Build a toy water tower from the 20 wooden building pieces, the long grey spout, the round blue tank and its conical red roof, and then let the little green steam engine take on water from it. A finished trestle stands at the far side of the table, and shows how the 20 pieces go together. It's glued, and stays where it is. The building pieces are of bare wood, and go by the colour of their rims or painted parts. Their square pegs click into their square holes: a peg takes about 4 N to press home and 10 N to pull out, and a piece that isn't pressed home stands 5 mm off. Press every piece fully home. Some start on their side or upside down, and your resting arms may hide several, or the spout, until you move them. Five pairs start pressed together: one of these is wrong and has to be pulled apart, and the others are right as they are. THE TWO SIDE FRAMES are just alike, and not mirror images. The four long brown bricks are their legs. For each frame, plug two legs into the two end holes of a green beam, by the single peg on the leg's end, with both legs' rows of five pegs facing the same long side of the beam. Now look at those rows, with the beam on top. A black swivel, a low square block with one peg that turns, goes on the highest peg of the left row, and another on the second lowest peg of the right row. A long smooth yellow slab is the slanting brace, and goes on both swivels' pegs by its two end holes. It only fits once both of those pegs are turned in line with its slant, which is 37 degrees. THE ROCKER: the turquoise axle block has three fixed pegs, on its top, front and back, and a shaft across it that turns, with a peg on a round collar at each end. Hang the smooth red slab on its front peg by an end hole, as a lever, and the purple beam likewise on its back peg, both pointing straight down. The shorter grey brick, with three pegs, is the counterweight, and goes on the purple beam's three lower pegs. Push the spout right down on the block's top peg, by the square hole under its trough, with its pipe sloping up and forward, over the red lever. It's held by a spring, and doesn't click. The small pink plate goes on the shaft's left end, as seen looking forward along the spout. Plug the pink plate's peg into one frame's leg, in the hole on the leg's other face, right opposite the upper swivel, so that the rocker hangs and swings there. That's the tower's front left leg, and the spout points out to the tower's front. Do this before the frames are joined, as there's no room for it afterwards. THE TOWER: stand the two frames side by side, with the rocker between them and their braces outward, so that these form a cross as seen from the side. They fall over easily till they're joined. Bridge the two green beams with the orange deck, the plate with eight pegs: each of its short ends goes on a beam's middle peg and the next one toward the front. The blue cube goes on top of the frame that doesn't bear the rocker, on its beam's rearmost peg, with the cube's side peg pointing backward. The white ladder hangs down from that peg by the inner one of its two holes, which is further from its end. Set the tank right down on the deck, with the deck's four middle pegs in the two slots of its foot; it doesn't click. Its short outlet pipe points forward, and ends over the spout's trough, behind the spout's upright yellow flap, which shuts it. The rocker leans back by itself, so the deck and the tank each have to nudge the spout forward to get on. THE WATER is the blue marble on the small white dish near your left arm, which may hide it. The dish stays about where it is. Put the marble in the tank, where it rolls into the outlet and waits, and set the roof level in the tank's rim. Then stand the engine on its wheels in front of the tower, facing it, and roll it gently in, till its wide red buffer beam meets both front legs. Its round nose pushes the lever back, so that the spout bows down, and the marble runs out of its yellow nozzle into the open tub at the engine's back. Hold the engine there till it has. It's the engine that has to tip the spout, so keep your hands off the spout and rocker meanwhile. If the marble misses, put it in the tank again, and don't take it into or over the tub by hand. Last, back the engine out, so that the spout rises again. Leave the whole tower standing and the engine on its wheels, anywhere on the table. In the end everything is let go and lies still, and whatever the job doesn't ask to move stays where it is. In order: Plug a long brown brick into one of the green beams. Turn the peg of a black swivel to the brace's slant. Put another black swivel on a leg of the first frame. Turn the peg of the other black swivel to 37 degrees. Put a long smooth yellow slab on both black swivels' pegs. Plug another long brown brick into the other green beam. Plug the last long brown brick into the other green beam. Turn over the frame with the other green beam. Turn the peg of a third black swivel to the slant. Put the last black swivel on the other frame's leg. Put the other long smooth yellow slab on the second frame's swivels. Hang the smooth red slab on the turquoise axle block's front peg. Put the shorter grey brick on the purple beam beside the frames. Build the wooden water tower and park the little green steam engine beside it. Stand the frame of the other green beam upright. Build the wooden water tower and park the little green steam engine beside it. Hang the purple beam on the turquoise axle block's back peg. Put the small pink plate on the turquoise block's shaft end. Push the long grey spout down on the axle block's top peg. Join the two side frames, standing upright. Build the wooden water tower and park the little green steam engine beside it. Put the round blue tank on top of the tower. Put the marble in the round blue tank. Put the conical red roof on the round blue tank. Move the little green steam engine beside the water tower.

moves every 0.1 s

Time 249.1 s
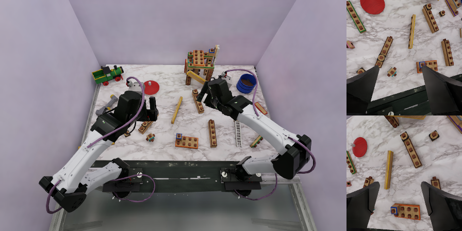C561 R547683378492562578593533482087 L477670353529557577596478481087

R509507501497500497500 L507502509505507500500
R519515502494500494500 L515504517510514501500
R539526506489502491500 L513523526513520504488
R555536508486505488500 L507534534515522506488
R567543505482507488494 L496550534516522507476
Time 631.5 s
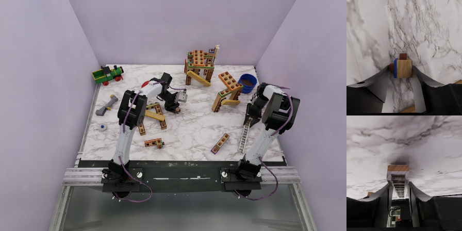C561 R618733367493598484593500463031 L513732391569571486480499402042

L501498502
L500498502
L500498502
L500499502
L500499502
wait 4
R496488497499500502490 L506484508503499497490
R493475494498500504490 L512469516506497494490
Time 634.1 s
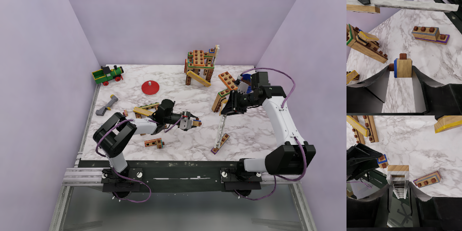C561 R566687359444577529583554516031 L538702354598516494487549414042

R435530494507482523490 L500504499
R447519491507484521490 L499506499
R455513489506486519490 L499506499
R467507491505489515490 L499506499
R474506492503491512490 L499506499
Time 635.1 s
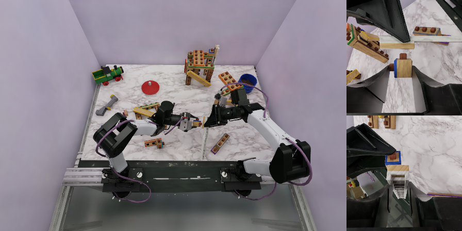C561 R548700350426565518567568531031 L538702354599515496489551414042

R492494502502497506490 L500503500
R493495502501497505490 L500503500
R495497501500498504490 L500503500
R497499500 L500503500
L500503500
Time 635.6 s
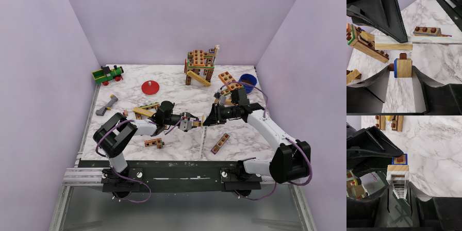C561 R546698351422560518562571534031 L538702354599515497489551414042

R500503500 L500503500
R501503500 L500503499
R501503500 L500503500
R501502500 L500503500
L500503500
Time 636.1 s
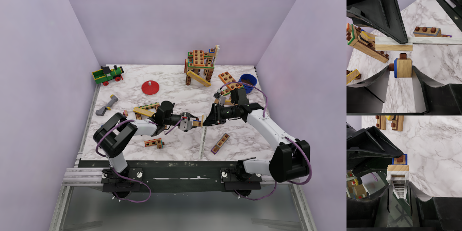C561 R546698351422560517562571533031 L538702354599515497489551414042

L500503500
L500502500
hold
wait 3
L501498499
L502497498
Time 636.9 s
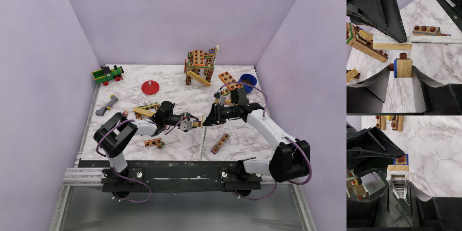C561 R546698351422560517562571533031 L538703354599516496489550414042

L502496498
L502496499
L502495499
L502495499
L502495499
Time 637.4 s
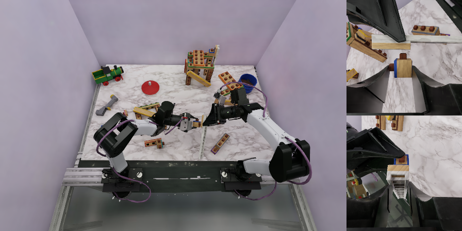C561 R546698351422560517562571533031 L538704353599516496488549414042

L502494500
L502495500
L501495502
L502494501
L503494501
L503493500
L503492500
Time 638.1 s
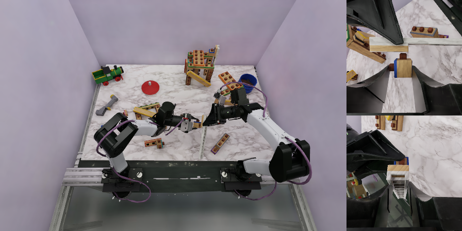C561 R546698351422560517562571533031 L539704352598517495487549414042

L502492502
L502492502
L502491503
L502491503
L501491503
L501491503
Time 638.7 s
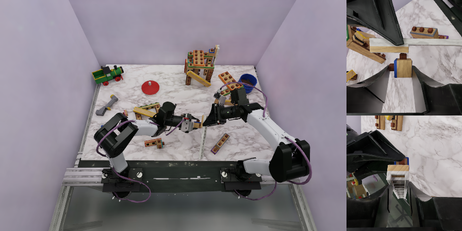C561 R546699351422561517563571533031 L539704352598517496488549414042

L501492502
L501494501
L501496501
L501496501
L501497500
L501497500
L500497500
L500498499
L500498499
L500498499
L500498499
L500498499
L500498499
L500498499
L500498499
L500498499
L500498499
hold
L498497499
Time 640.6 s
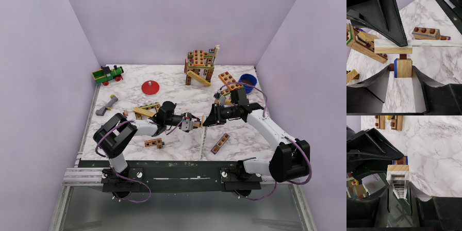C561 R546699351422561517563571533031 L539702353599516497489549414042

L496497499
L496499500
L497501500
R501502501 L497502499
R502502501 L497503499499499501490
R502502501 L497503500
R502502501 L498502500
R502502501 L498502500
R501502500 L499502500
R501502500 L500503499
R501502500 L502504499
R501502500 L501504499
R501502500 L501504500
L501504500
L501504500
L501504500
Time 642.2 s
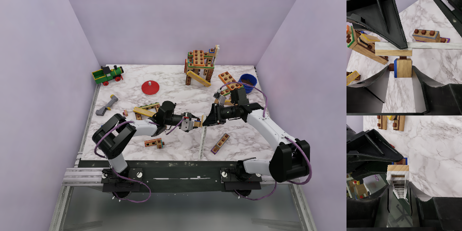C561 R545698351421559516561572533031 L539701353599516496489550414042

L501503500
L501503500
L500503500
L500503500
L500502500
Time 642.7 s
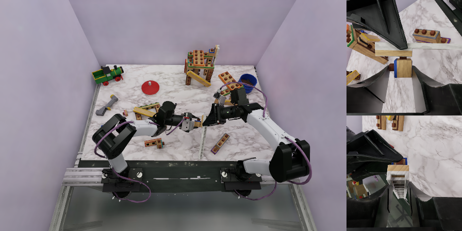C561 R545698351422560517562571533031 L540701352599516497489550414042

R499499502501499500490 L504496495500503499490
R498499504503499501490 L508490489501505497490
R497498507504499501490 L511485481502509495490
R495498509506499502490 L515479474503513493490
R494497511506499502490 L517476469504516492490
R493497512507498502490 L519473465505518491490
R494497513507499503490 L517474468504517492490
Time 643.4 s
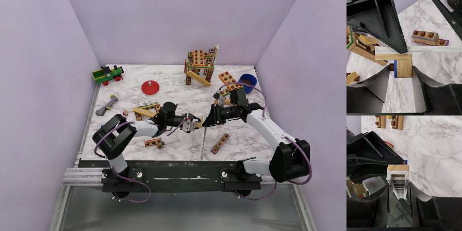C561 R545699350422561516562571533031 L540701351599516496489549414042

R494497513507499503490 L516474469504517492490
R494497512506499502490 L516476471504515493490
R495498510506499502490 L516477473504514493490
R497499508504499502490 L512483482503509495490
R498499505502500501490 L507489491502505497490
R500498504 L503494499502502499490
R501497503501501501490 L498499505501499500490
R501497503 L499499505
R501497502 L499498504
R500497502 L499498504
R500497502 L499498504
R500497502 L499498503
R500497502 L499498503
R500498502 L500498502
R500498501 L500498502
R500498501 L500498502
R500498501 L500498502
R500498501 L500498502
R500498501 L500499502
R500498501 L500499502
R500498501 L500498502
R500498501
hold
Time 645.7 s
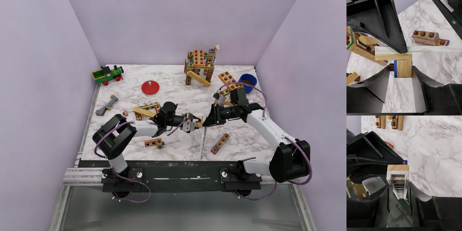C561 R545698350422561516562571533031 L541701351599516496489550414042

hold
hold
hold
L500500500499500500536
L500500500499500500536
L500500500499500500534
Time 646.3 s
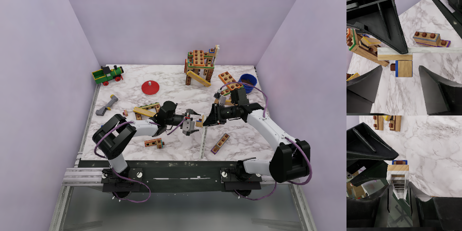C561 R547699351424562518564570532031 L541699352599514496489551415075

R497498497 L499504499
R495497496499497503490 L499508497498499502500
R495497496499497503490 L499509497498499502500
R495497496499497503490 L499509498498499502500
R496497496499497502490 L499509498498499502500
R496497497500498502490 L498509498498499502500
R497498498 L498509498498499502500
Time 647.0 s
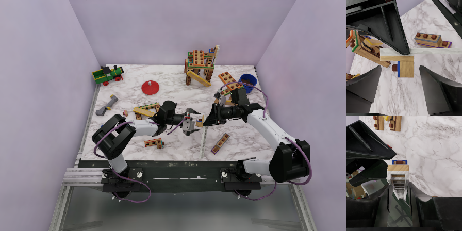C561 R546699351423561518563570533031 L541698352599514496489552415077

R498498498 L498508499498499502500
R499499499 L498508499
L498506499
L499505499
L500504499
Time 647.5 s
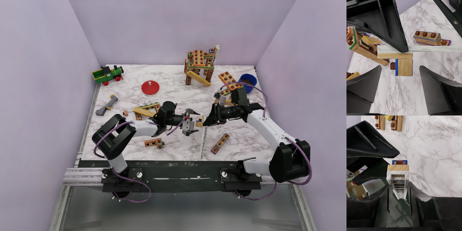C561 R546698351422561517563571533031 L540700352599515497490551414077

L500503500
L500502500
L500502499
L500502499
L500502500
L500502499
hold
R512505497496504495490 L489503496496499504500
R524509495492507490490 L477503492492498507500
R543509494487514485490 L456496497488490509500
R559508496485520480490 L440482506487483508500
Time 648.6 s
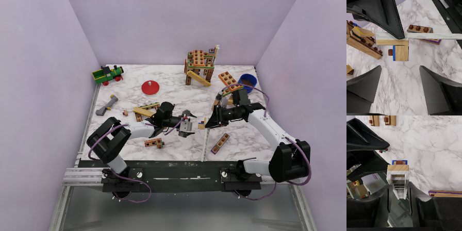C561 R551701349427567516568569523031 L533701350598522499490543410077

R572501494483525477490 L426474516487473507500
R578496489482526476490 L419477519486468507500
R580494482479527476490 L417491524483464508500
R580493477477527476490 L418501530481463508500
R578498482474527477490 L425512537480464507500
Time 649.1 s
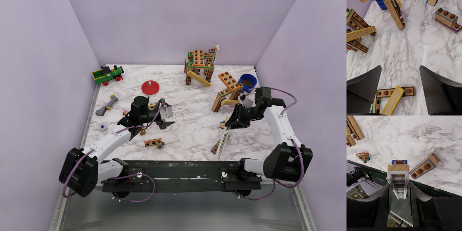C561 R579699349452585524584552484031 L503690360589528536527532409077

R578503490471527479490 L431516540481466506500
R577516501469525481490 L444510536485472504500
R576524509468524483490 L453499533491477502500
R571532511469522484490 L468491526496484501500
R569535512471521485490 L478488521499489500500
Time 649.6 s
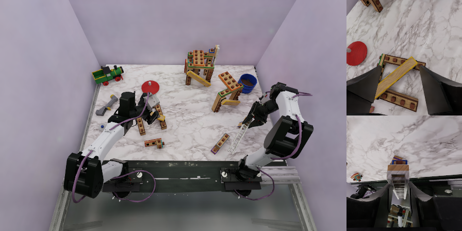C561 R605706354472596504581526447031 L483697370572542556554518418077

R564537509475519486490 L489488514501494500500
R561536508478517487490 L494487511502497499500
R550534505483514489490 L497486510503498499500
R542532505487511490490 L498485510503499499500
R527528498490508493490 L499485510504499499500
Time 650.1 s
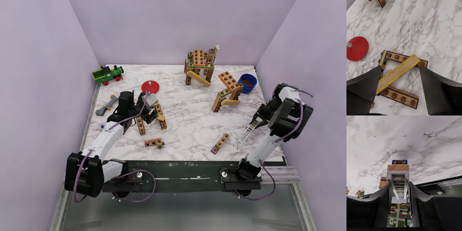C561 R621722360479597488573507432031 L482697371570543557556516419077

R517523493492505495490 L499485510504499499500
R512513492494504495490 L499486508504499499500
R510507490494504496490 L499490506
R508505487493504497490 L500495503
R507504486493503497490 L500498502
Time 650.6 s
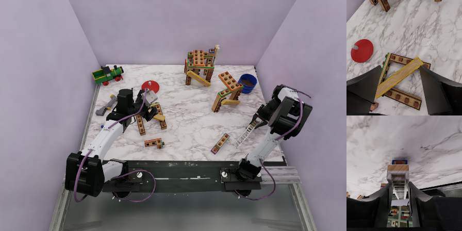C561 R623725362481598489572506431031 L481694373569541559557518420077

R507504486492503498490
R507504485492503498490
R506503486493503498490
R503501488494502499490
R501501490495501499490
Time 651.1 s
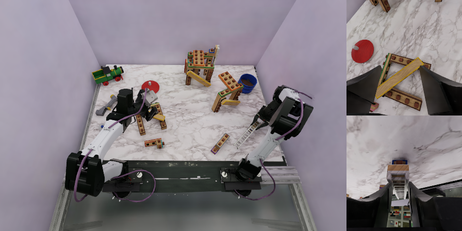C561 R625726360483598487570503428031 L481694374569541559557518420077

R500501491495500500490
R499501493497499501490
R498501495
R497501497
R497501499
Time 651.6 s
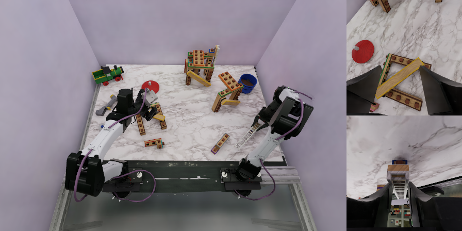C561 R625726358484597484569500428031 L481693374569541559557519420077

R497501500
R497501500
R498500500
R498500500
R498501500
R498500500
R498500500499500501535
R498500500499500501536
R498500500500500500533
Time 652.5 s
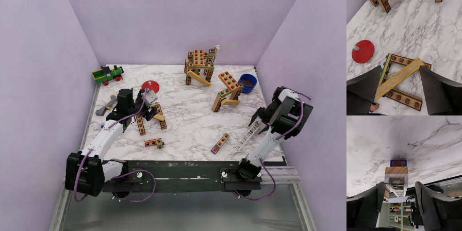C561 R624727356481596480570499428064 L481693374569541559557519420077

R501498505
R503495508505500498500
R504495509505500497500
R504495509505500497500
R504495509504500497500
R504495508504500497500
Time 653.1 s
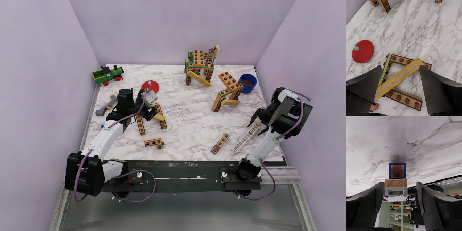C561 R624727356481596479570499428066 L481693374569541559557519420077

R504495508504500498500
R504495507504500498500
R503497505503501499500
R501499503
hold
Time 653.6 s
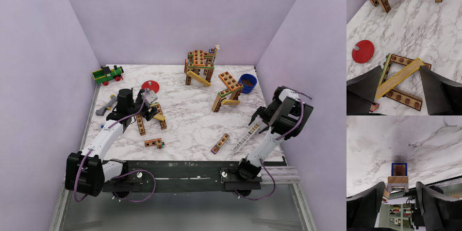C561 R625726358483597483570500429066 L481693374569541559557519420077

hold
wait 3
R501489499499497501500 L494516482485503510500
R503477498498494502500 L488531464470505519500
R499467495500482502500 L484525451462508526500
R494464489501471503500 L481518442460511529500
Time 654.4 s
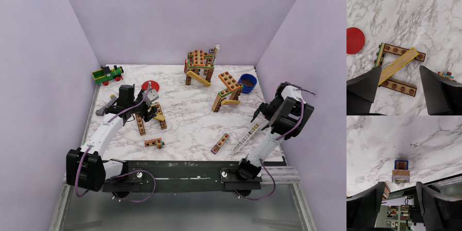C561 R627720360485598486574502433066 L479696369565560547554509416077

R479464476502453505500 L482512439460515531489
R468460470504439505500 L483510439461519532489
R463461466505429504500 L489534443458523533480
R463467460504425504500 L493556445456526534487
R468478460502424503500 L493571444456527533481
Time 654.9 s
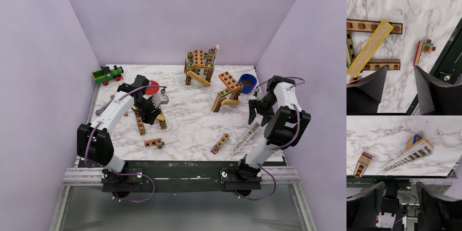C561 R614705354492599491600508499066 L478704356544590499534483408054

R473486463501424503500 L492570447460526531489
R472496470500424501500 L490551456470522524492
R471502476501425501500 L490536463476519519500
R466511482501425500500 L490519472484514513500
R462517488502426500500 L490509477488511510500
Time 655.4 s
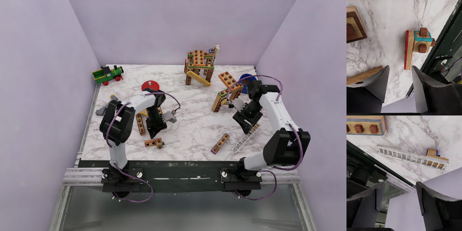C561 R600701345498600494561506579066 L478725345517591463522460411045

R456524491503425500500 L491500483492508507500
R452530494504425500500 L492496485493506505500
R450533490504426500500 L492496485493505505500
R449534487504428500500 L492495486493505505500
R454533482503434500500 L493495486494505504500
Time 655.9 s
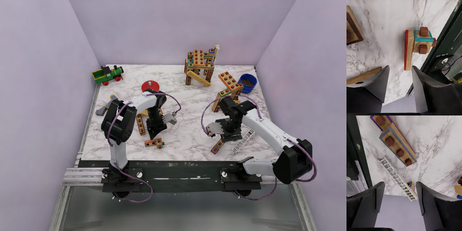C561 R579710339500600498473501596066 L478726344515591461520459411045

R460532478503440500500 L493495486494505504500
R472527480502454500500 L494495488494504504500
R482522483501465499500 L495496490495503503500
R492515491501479498500 L496497494497501502500
R498512496500488498500 L498498496
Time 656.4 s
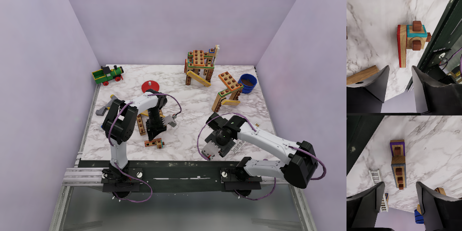C561 R568717332498600501430498571066 L476725341510589456518455413045

R502509498500494497500 L499498499
R504509499499496497500
R505509498499497497500
R505509497499497497500
R504508497499498497500
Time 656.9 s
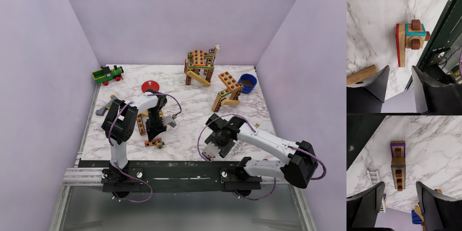C561 R569718332498600501427498569066 L476724341510589455519454413045

R503505498
R500502500
hold
hold
hold
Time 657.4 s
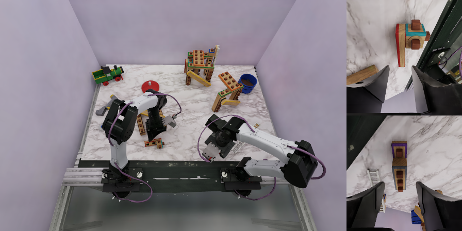C561 R569719332500600501426499568066 L476724341510589455519454413045

hold
hold
hold
R496512503501500502500 L503508499
R492524507503500503500 L505516497502500499500
R494533505502500502500 L504521492
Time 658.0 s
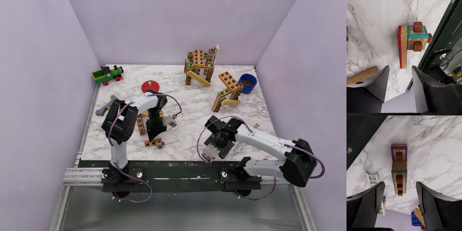C561 R569723331500600500426500568066 L476726341510590457518456412045

R495534503 L503523487
R497526502501500502500 L501519487499499500500
R498520501501501501500 L502514489499499500500
R498511503 L502509492
R497506503 L502506493
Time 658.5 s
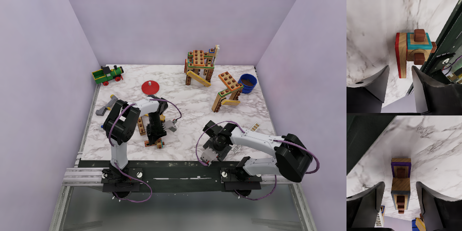C561 R569733331501600499426501567066 L476731338509590457517456412045

R498502503 L501504494
R499500502 L501503494
L500503494
L500503494
L500502495
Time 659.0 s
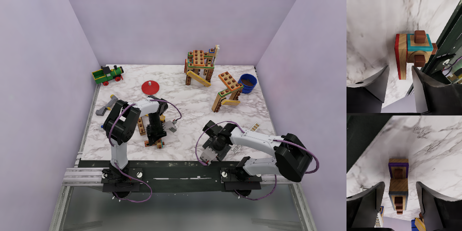C561 R569733331500600500426500567066 L476732337509590456518455412045

L501501496
L502500498
L502500498
hold
hold
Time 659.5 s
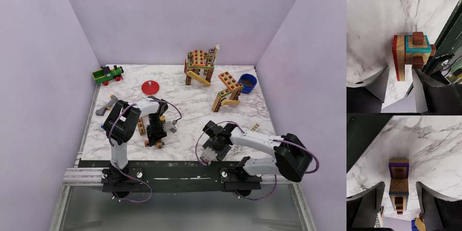C561 R569733331500600500426500567066 L477732336509589456518455413045

R500500500500500500460 L500500500500500500460
R500500500500500500460 L500500500500500500460
R500500500500500500460 L500500500500500500469
R500500500500500500470 L500500501501500500486
R500500500500500500470 L499500501500500500486
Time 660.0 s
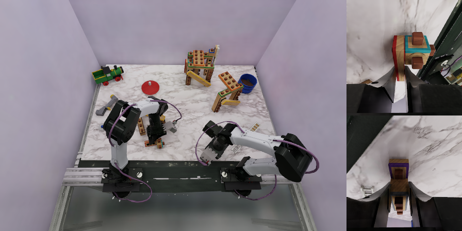C561 R569733331500600500426500567031 L477732336510589456518455413015

R500500500500500500470 L499500501500500500486
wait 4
R501489500501505500490 L501490499500498501490
R502478500501510500490 L503479498499496501490
R492466510506522506490 L513468510504489497490
R480455522510532513490 L523460524509482493490
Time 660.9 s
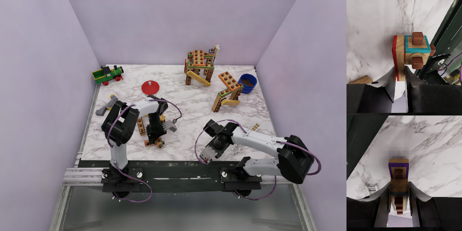C561 R568729332498600502434497575031 L478728337512590458522456413015

R468449531513542520490 L538449545517474486490
R463448535513548524490 L547442559522469480490
R460446536512551529490 L554433576527465472490
R457443539512553533490 L560427589531464465490
R452442542511553539490 L559436593531465461490
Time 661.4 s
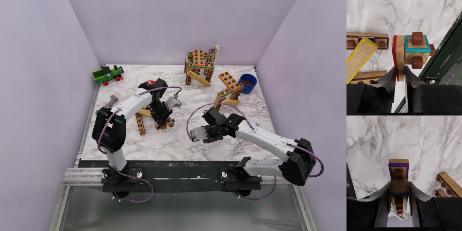C561 R556712342478595522485474595031 L493709357543590494544473414015

R449441545511552543490 L556447594530468458490
R445445547509550548490 L547468582525472459490
R443446548508548551490 L538487570521477461490
R440450550506545555490 L525500550515482467490
R438451551506543558490 L518501539513486472490
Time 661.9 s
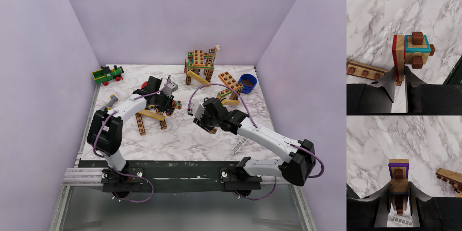C561 R540700354457577546551479584031 L504709377568567528560469427015

R441458550504540560490 L514492532513490478490
R445468546501537561490 L511486526512493483490
R453474540497532560490 L510481523511496487490
R458470537497529561490 L507481519510498491490
R465473533499524553490 L505483516509499493490
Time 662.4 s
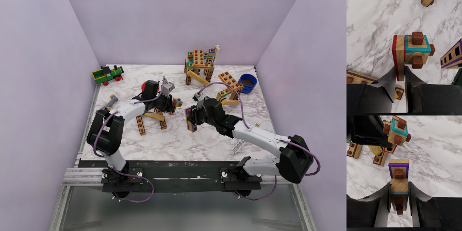C561 R527701364443553563581523553031 L507710380574557536562465429015

R470478529499519545490 L504486514507499495490
R474482529501513532490 L503487512507499495490
R477484530503508521490 L503488512506499495490
R482479525506505515490 L502489511506499496490
R487474520508503511490 L502491509505499497490
